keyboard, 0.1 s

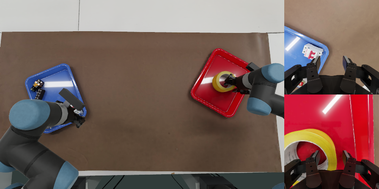R 489 842 151, 0 100 -1, 76 0 -65, 48. L -284 670 1, 0 100 0, 76 0 -65, 48. Camera 876, 0 99 13, 100 0 0

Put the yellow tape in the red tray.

R> r6
